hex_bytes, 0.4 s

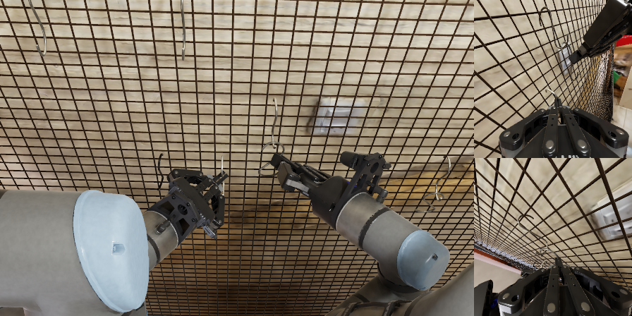R 101 951 463, -62 37 69, 69 67 26, 4. L 0 1013 457, 56 40 72, 67 30 -68, 4. Camera 2234, 3 90 44, 100 -3 0

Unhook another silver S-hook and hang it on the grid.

800800800800800800FFF7CC7FB83B7056CD6E7FEE
